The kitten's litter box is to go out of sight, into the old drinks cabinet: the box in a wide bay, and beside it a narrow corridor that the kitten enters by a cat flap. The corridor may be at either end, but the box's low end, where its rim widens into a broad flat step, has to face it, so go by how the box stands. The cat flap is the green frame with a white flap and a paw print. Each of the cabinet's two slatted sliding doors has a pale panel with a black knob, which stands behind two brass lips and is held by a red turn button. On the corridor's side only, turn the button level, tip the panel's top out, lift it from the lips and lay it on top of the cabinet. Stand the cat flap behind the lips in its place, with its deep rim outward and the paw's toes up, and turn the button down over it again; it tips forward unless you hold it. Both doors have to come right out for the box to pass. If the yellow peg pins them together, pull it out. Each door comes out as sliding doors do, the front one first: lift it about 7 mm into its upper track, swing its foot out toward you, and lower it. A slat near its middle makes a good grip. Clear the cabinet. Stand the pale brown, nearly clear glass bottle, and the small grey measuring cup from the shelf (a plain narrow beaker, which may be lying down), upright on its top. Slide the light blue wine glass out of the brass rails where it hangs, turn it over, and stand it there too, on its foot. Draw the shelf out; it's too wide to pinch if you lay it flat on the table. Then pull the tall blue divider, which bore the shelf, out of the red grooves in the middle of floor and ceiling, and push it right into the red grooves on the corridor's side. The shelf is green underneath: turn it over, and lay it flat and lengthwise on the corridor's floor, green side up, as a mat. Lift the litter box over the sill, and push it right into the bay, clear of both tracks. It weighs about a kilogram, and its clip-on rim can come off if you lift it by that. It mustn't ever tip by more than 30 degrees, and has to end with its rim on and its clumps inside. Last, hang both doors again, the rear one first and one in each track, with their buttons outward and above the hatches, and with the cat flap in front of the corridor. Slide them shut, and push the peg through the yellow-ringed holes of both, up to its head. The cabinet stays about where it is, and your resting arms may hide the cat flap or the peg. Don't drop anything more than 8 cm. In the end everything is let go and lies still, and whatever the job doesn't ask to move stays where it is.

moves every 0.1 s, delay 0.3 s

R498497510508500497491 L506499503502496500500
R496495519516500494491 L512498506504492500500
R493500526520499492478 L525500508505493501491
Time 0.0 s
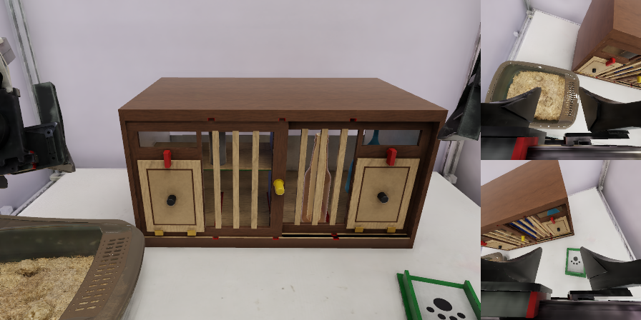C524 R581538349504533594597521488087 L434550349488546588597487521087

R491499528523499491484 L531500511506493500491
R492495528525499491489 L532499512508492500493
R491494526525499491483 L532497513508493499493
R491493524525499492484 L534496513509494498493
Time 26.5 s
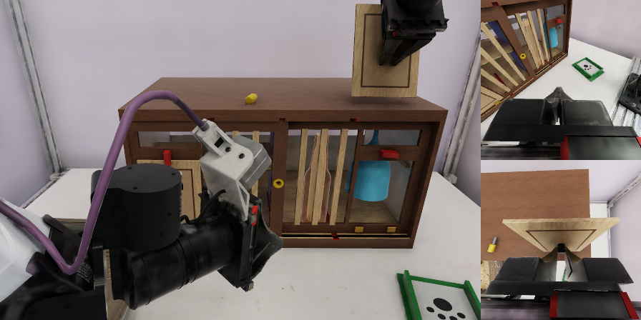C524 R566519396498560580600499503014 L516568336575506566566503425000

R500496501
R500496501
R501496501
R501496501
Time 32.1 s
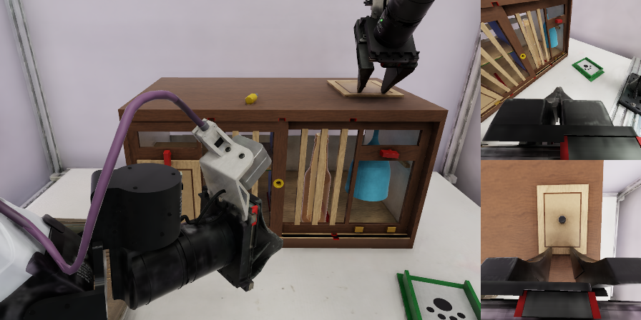C524 R567534408498569572600500503040 L516568336575506566566503425000

R505475474511501500500
R503476471509501500500
R502478464507501499500
R501475468508501499500
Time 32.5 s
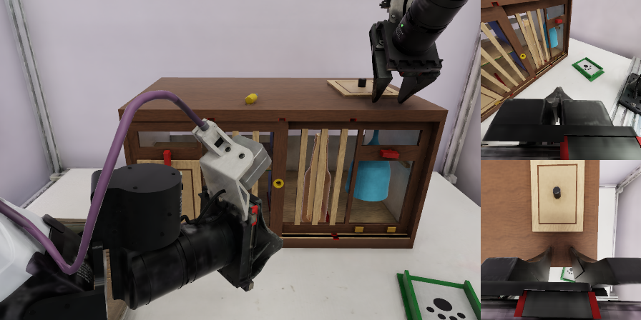C524 R569535396498569573600500503040 L516568336575506566566503425000

R500477465506501500500
R501482463505502500500
R503487457502503501500
R502487465503503501500
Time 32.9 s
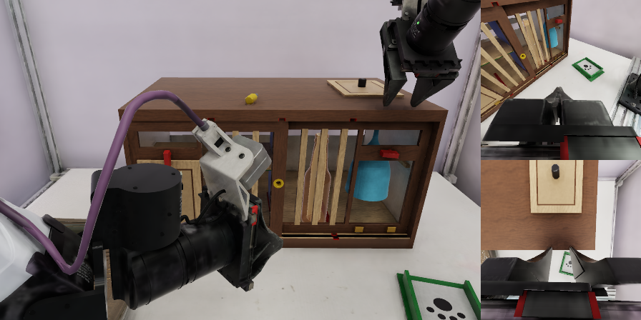C524 R570534386498570572600499504040 L516568336575506566566503425000

R506495469500503502500
R510505472497504502500
R511514473494504502500
R513519474491505503500
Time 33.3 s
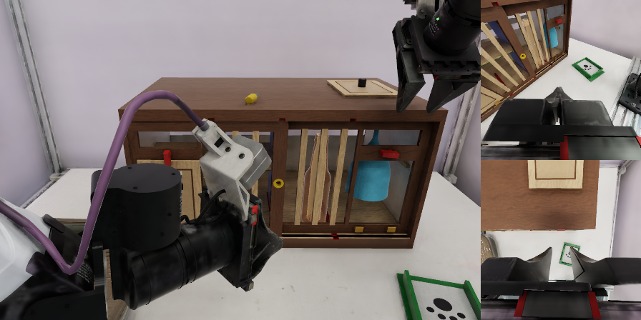C524 R571534373498573569600499504040 L516568336575506566566503425000

R516520475491506504500
R515517480493505504500
R515520479492505504495
R514520479492505503495
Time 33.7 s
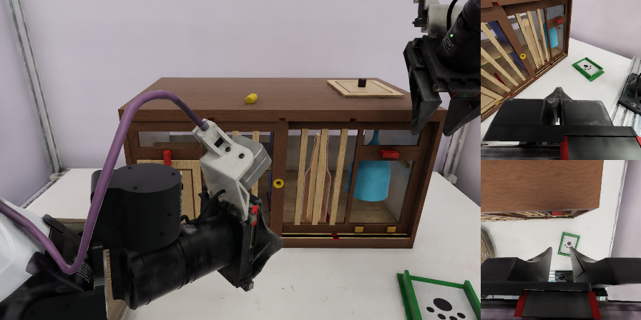C524 R574541364500581558600500501040 L516568336575506566566503425000

R513518481493504503500
R514521480492504502500
R515522480492503502500
R515521482493503502500
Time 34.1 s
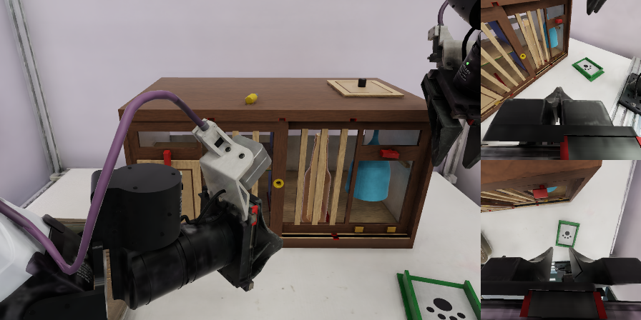C524 R579551357501590544600502494035 L516568336575506566566503425000

R516522481492503502500
R517524482492502501500
R515523483492502501500
R516527484492502501494
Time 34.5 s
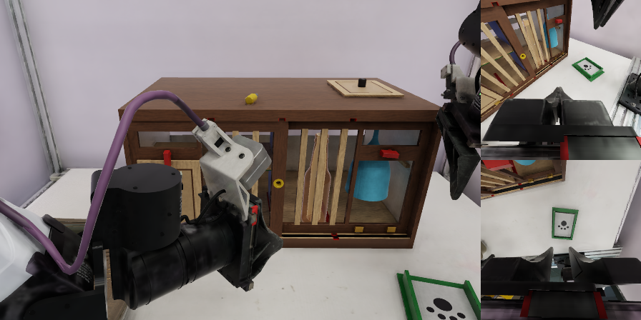C524 R584560349501596529599502488035 L516568336575506566566503425000

R517530486492502501494
R517531489492502500495
R515536496494502500500
R513538504497501499500
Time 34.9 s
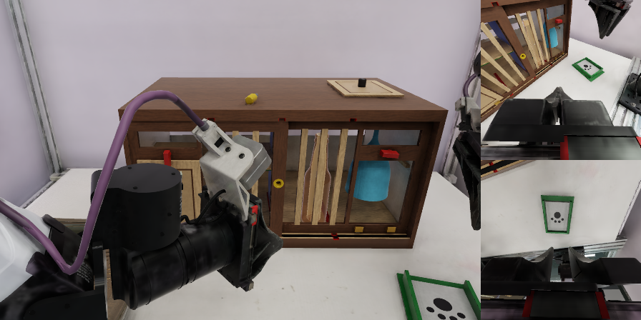C524 R589569342500599516598502483032 L516568336575506566566503425000

R513542507499502499500
R511530510
R508527515504500499500
R505523518506499498500
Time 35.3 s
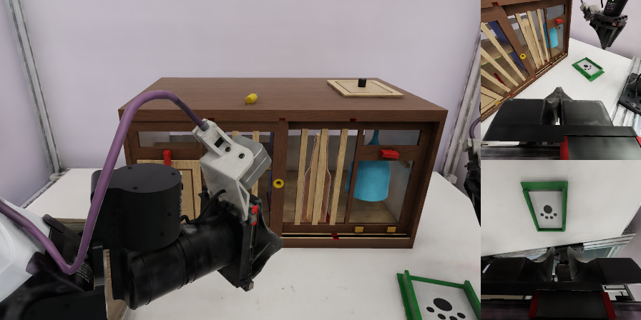C524 R593581336499600502598501479029 L516568336575506566566503425000

R504525518506499498500
R503524515505499498500
R503519515506499498500
R503514514506499498500
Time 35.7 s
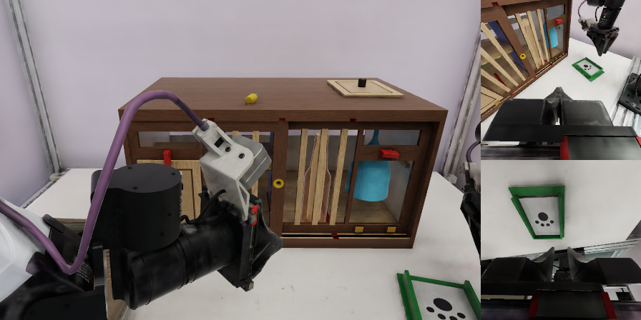C524 R595589337498600499597501477029 L516568336575506566566503425000

R503511512506500499500
R502510510505500499500
R501511509504500499500
R501511508503499499500
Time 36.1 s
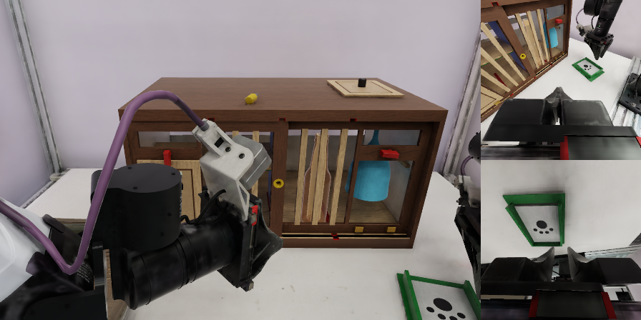C524 R595595338498600498597501477029 L516568336575506566566503425000

R501511507503499499500
R501509507503499499500
R501506507504500499500
R502503507504500498500
